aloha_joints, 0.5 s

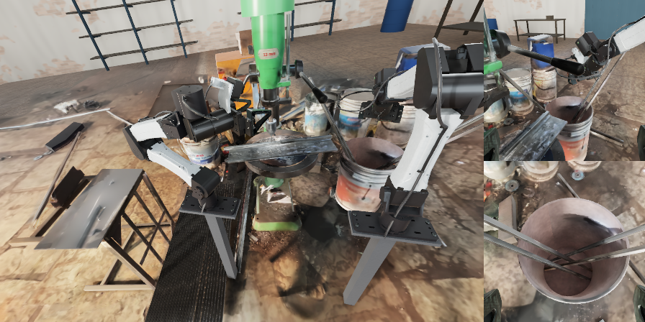R joints 0 94 60 -11 14 11, 443 -325 133, 68 -24 -69, -31 -95 3, 91. L joints -108 18 34 -17 -63 0, 101 107 334, 71 -71 -1, -71 -71 -1, 94. Camera -418 -6 569, 75 25 -62, 23 -97 -12
[-1.892, 0.309, 0.600, -0.302, -1.108, 0.000, 0.95, -0.005, 1.645, 1.045, -0.188, 0.241, 0.191, 0.92]

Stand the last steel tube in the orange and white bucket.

[-1.892, 0.309, 0.600, -0.302, -1.108, 0.000, 0.96, -0.019, 1.593, 1.030, -0.234, 0.292, 0.270, 1.00]
